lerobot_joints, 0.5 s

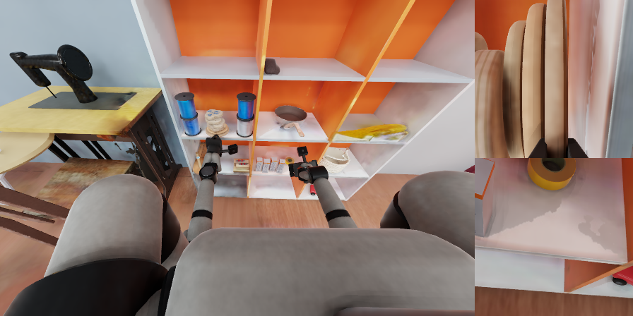R joints 6 16 -1 -101 1 44 1, 586 -280 -119, 73 -14 -67, 2 -97 22, 89. L joints 10 -2 -1 -99 -95 -2 -1, 656 162 26, 100 -3 -2, -2 0 -100, 9. Torso joints 380. Base. Camera 61 58 489, 70 0 -72, 0 -100 1
{"right_j1.pos": 6.2, "right_j2.pos": 15.8, "right_j3.pos": -0.5, "right_j4.pos": -101.4, "right_j5.pos": 0.9, "right_j6.pos": 43.8, "right_j7.pos": 1.0, "right_grip.pos": 99, "left_j1.pos": 10.4, "left_j2.pos": -1.8, "left_j3.pos": -1.2, "left_j4.pos": -99.3, "left_j5.pos": -94.9, "left_j6.pos": -2.3, "left_j7.pos": -1.0, "left_grip.pos": 10, "t1.pos": 379.7, "forward.pos": 0.0, "left.pos": 0.0, "turn_left.pos": 0.0}

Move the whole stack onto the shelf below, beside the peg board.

{"right_j1.pos": 6.2, "right_j2.pos": 15.8, "right_j3.pos": -0.5, "right_j4.pos": -101.4, "right_j5.pos": 0.9, "right_j6.pos": 43.8, "right_j7.pos": 1.0, "right_grip.pos": 99, "left_j1.pos": 14.4, "left_j2.pos": -0.3, "left_j3.pos": -2.1, "left_j4.pos": -106.2, "left_j5.pos": -94.8, "left_j6.pos": -2.3, "left_j7.pos": -1.5, "left_grip.pos": 0, "t1.pos": 379.7, "forward.pos": -0.2, "left.pos": 0.2, "turn_left.pos": 0.0}
